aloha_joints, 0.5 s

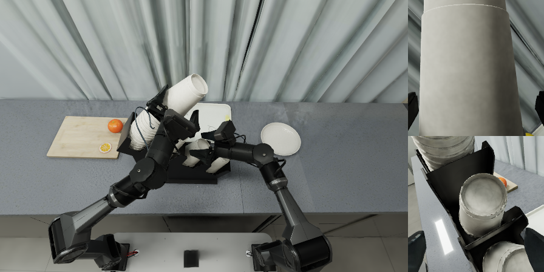R joints 16 81 -74 72 52 -61, 297 -24 276, 35 89 -29, 87 -42 -25, 85. L joints -61 85 -99 80 43 -25, 329 29 442, 96 -25 9, -12 -71 -70, 104. Camera -82 -27 883, 56 -2 -83, 1 -100 3
[-1.061, 1.481, -1.731, 1.390, 0.755, -0.441, 0.98, 0.282, 1.412, -1.291, 1.251, 0.906, -1.068, 0.80]

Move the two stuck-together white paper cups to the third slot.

[-1.046, 1.484, -1.760, 1.355, 0.735, -0.426, 1.00, 0.280, 1.423, -1.290, 1.260, 0.912, -1.057, 0.80]
